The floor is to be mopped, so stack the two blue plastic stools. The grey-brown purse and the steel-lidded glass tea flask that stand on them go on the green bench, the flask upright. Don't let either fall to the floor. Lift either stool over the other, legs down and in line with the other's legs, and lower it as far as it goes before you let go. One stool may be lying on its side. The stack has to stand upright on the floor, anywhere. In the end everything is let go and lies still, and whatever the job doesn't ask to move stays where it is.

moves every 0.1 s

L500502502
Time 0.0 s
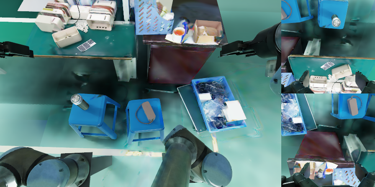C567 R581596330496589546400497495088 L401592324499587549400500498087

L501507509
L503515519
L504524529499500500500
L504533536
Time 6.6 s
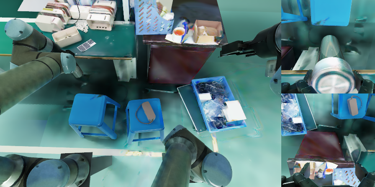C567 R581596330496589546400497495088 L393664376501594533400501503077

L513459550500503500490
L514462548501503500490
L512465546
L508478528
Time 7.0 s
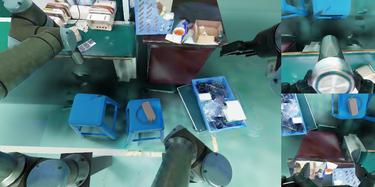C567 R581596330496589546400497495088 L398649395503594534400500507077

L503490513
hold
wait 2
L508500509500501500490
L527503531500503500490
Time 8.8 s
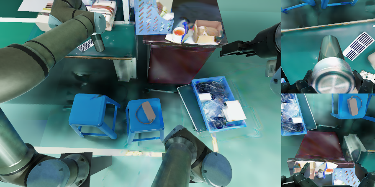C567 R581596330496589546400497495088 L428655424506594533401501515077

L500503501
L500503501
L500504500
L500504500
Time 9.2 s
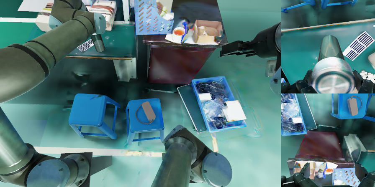C567 R581596330496589546400497495088 L428655424506594533401501515077

L500505500
L500504501
L500504500
L500504500
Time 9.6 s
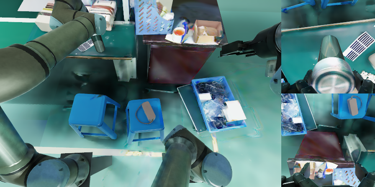C567 R581596330496589546400497495088 L428656424506594533401501515077

L500505500
L500505500
L500505500
L500504500
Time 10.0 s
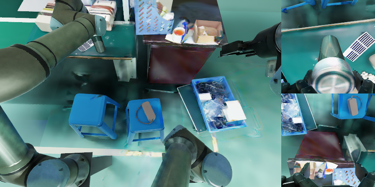C567 R581596330496589546400497495088 L428657424506594534401501515077

L500505500
L500506500
L500507499
L500500500
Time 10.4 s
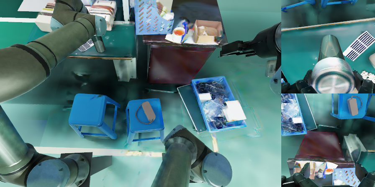C567 R581596330496589546400497495088 L428657425506594534401501515077

L500500500500500500490
L500499500
hold
hold
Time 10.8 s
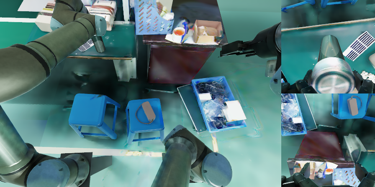C567 R581596330496589546400497495088 L428657424506594534401500515077

hold
L500500500500500500514
L500500500500500500511
L500500500500500500511
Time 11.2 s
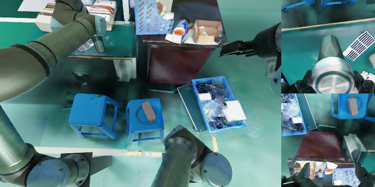C567 R581596330496589546400497495088 L428657424506594534401500515083

L500500500500500500508
hold
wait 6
L500484500
L500468500
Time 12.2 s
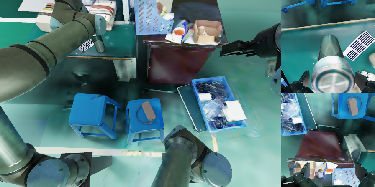C567 R581596330496589546400497495088 L428654425506594534401500515087

L508453495499499500500
L515452490498498500500
L528457483497495500500
L535463479497494499500
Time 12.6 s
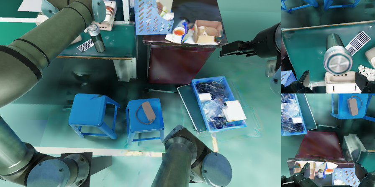C567 R581596330496589546400497495088 L434638421505595532401501512087

L539470477496494499500
L536471478496495499500
L522483487498496500500
L510492494
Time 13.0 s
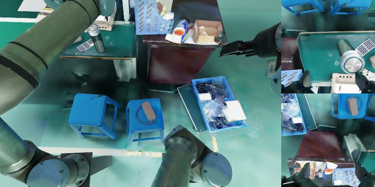C567 R581596330496589546400497495088 L445629414504596529400502505087

hold
hold
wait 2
L505507499
L519522499498499499500
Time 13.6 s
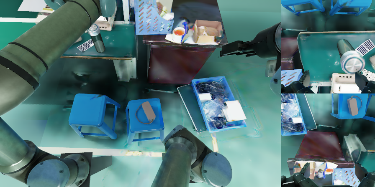C567 R581596330496589546400497495088 L446630414504596529400502505087

L540544497497497498500
L561568492495495497500
L577589482494493496500
L587604470492491496500
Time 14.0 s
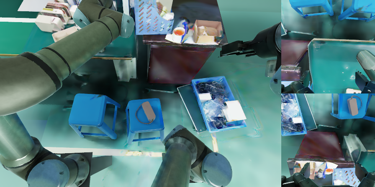C567 R581596330496589546400497495088 L468655410506597524400506498087

L593616455491490496500
L560577467494493498500
L558580457494493498500
L561590442494491498500
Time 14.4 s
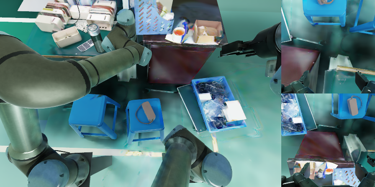C567 R581596330496589546400497495088 L493686395507598516401509487087

L554581446494493499500
L545578439494493500500
L541583428493492500500
L536573434494492500500
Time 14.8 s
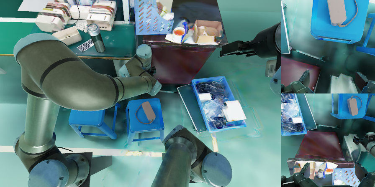C567 R581596330496589546400497495088 L511718371506599509403508476087

L526566434495492501500
L520566428495492502500
L520583405494490503500
L509568416495491503500
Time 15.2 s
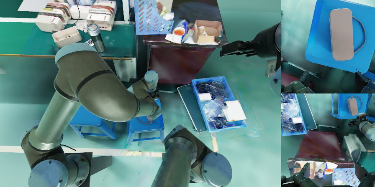C567 R581596330496589546400497495088 L519742344503600503406504465087

L502553430496492503500
L498538447497494502500
L497523467498496502500
L497511485
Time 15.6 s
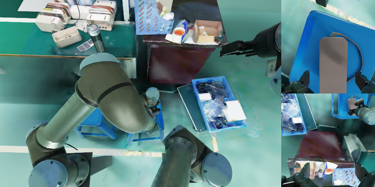C567 R581596330496589546400497495088 L519754326500600500409501459087

L499504496
L498502499
L499502500
hold
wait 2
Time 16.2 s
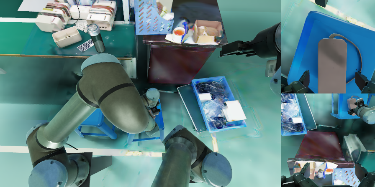C567 R581596330496589546400497495088 L518755325500600500409500459087

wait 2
L500506500
L499512500
L500516501
L500516501
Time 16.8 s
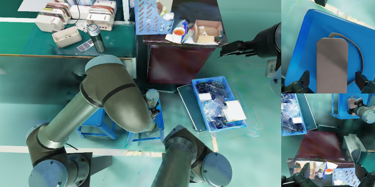C567 R581596330496589546400497495088 L518759326500600500409500459087

L500510501
L500511500500501499500
L500512501
L500517501
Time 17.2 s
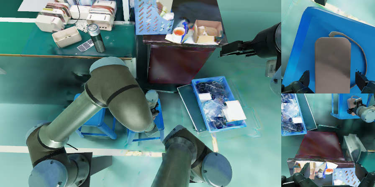C567 R581596330496589546400497495088 L518763326500600500409500459087

L500516501
L500511500
L501505500500500500460
L501500500500500500460
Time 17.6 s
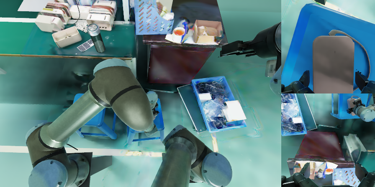C567 R581596330496589546400497495088 L518767326500600500409500459087

L501500500500500500460
L500500500500500500460
L500500500500500500460
L500500499499500500460
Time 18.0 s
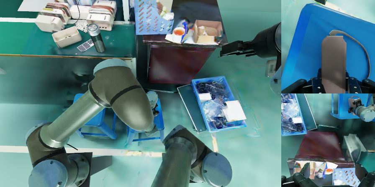C567 R581596330496589546400497495088 L518767326500600500409500459036

L500500499499500500461
L500500499499500500468
L499500499500500500468
L499500499500500500468
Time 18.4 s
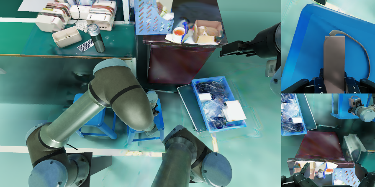C567 R581596330496589546400497495088 L518767326501600500409500459032

hold
hold
hold
hold
L499481500
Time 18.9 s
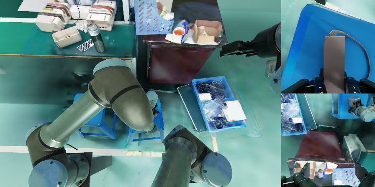C567 R581596330496589546400497495088 L518767326501600500409500459032

L499461501
L497441505
L497436509500501500490
L494434514500502500490
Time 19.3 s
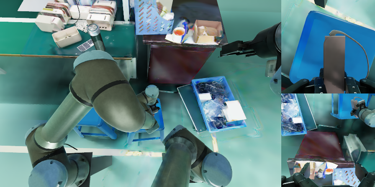C567 R581596330496589546400497495088 L517748328500600499408500460032

L493434517500503499490
L490437523500503499490
L489438525500503499490
L487441530500503500490
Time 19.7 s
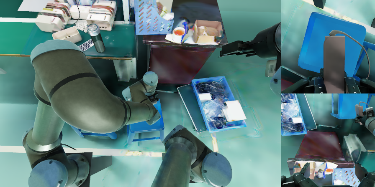C567 R581596330496589546400497495088 L513725336500600499407500463032

L487441532501504500490
L485445537501504500490
L484446539501505500490
L482449543500504499490
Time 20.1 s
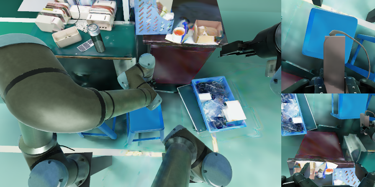C567 R581596330496589546400497495088 L507706349500600499405500468032

L481450544500505499490
L480454545500504499490
L480455546500505500490
L479457548500504500490
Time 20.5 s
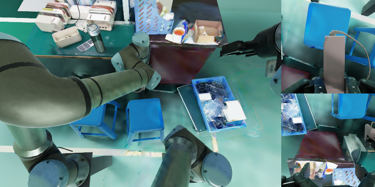C567 R581596330496589546400497495088 L500690365500600499403500474032

L478458549500504500490
L479462548501504499490
L480466545501504500490
L488480528
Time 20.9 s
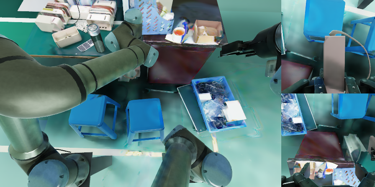C567 R581596330496589546400497495088 L493678380501600500402501478032

L494491512
hold
hold
hold
hold
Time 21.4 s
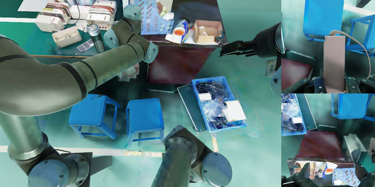C567 R581596330496589546400497495088 L492676383500600500402500479032

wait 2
L500499505
L499499517500501500490
L496499536500502500490
L492501552499503500490
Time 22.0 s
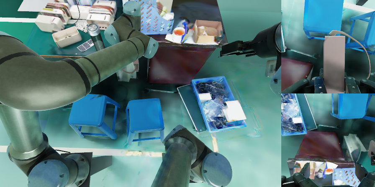C567 R581596330496589546400497495088 L491675391500600500402500481032

L486502565500504500490
L480504571500505500490
L473507574500505500490
L466509572500505500490
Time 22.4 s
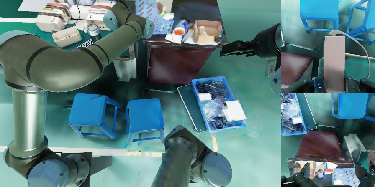C567 R581596330496589546400497495088 L485676414500600500401500486032

L462511566500504500490
L461512556500504500490
L464511546499504500490
L470510533499503500490
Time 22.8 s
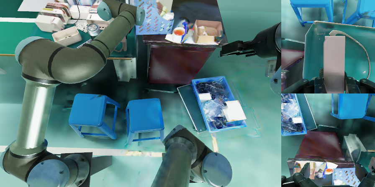C567 R581596330496589546400497495088 L471680435500600500400500491032

L481507520
L491504508
L498502502
hold
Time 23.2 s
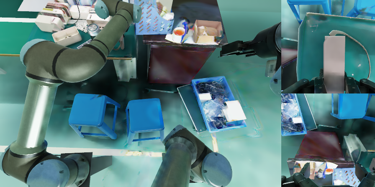C567 R581596330496589546400497495088 L466681440500600499400500492032

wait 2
L501502500
L501502500
L500503500
L500503500
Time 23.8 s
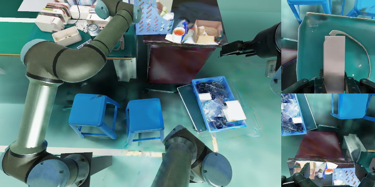C567 R581596330496589546400497495088 L466682440500600499400500492032

L500504500
L500504500
L500504500
L500504500
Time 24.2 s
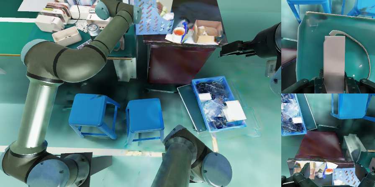C567 R581596330496589546400497495088 L466683440500600499400500492032

L500504500
L500504499
L500504499
L500504499
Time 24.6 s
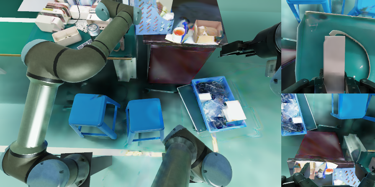C567 R581596330496589546400497495088 L466684440500600499400500492032

L501502500
L500500500
hold
L500499500
L500498499
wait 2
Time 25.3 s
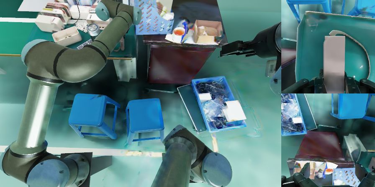C567 R581596330496589546400497495088 L466684440500600499400500492032

hold
hold
L500499500500500500540
L500499500500500500540
L500500500500500500540
